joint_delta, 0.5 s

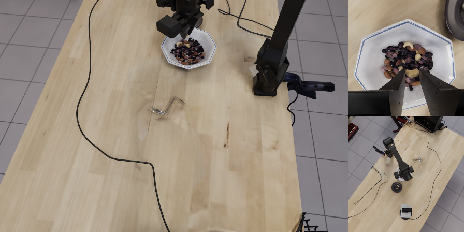R joints -27 96 69 -66 0 10, 250 -128 79, -3 3 -100, -62 -79 0, 18. Camera 247 418 597, 3 -45 -89, -100 -7 0

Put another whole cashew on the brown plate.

R313641687454508112497
